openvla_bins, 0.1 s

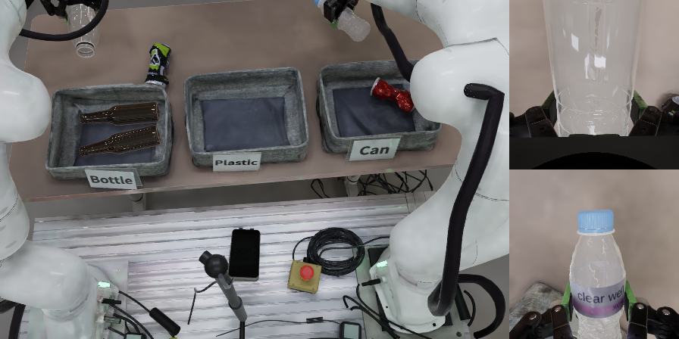R 228 -398 1178, 1 40 92, 74 -62 26, 56. L -440 -388 1163, 1 39 92, 98 -19 7, 76. Camera 1033, 0 -39 -92

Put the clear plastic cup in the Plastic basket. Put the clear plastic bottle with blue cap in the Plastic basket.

127 128 127 128 128 128 47 128 128 128 128 127 128 106
